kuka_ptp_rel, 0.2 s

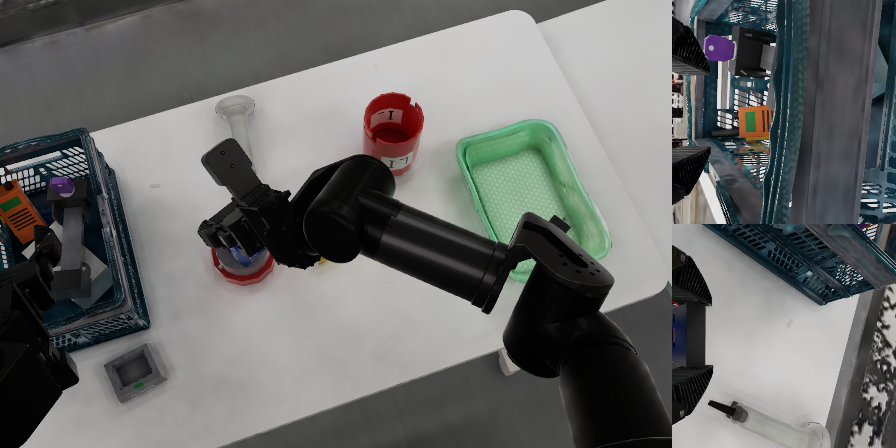R joints -51 -20 61 -76 -76 45 -30, 580 -3 122, 53 30 -79, 40 -91 -8, 50. L joints -89 50 -130 -96 -69 18 -40, 614 287 182, 80 7 -59, -9 100 0, 61. Camera 129 -21 1166, 34 -12 -93, -34 -94 0

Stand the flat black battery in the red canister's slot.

R: PTP_REL {A1 -0.27, A2 0.20, A3 0.09, A4 0.78, A5 0.28, A6 -0.03, A7 0.63}
R: GRIP(8.5)
L: GRIP(60.8)
